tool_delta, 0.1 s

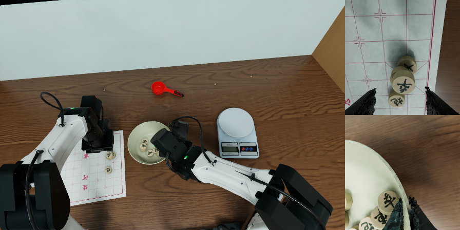R -17 712 298, -15 74 65, 97 24 -4, 8. L -269 734 279, 0 100 1, 99 0 11, 39. Camera 813, -2 87 50, 100 2 0

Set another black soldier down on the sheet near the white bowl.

R500500500500500500492 L499504494500503499501
